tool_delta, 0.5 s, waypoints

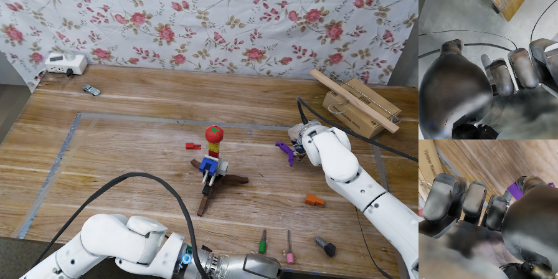R 274 834 565, 1 100 0, -11 0 -99, 13, tips 34 -147 241, 32 -170 241, 29 -143 144, 51 -138 138, 63 -148 117. L 129 691 121, 52 85 11, 85 -50 -17, 40, tips -46 145 231, -45 196 230, -14 157 133, 6 159 130, 23 168 117. Camera 891, 0 80 60, 100 0 0

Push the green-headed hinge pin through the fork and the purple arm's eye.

R500500500500500500487t500500500 L566427617539535525499t500499500m500500500r500500500
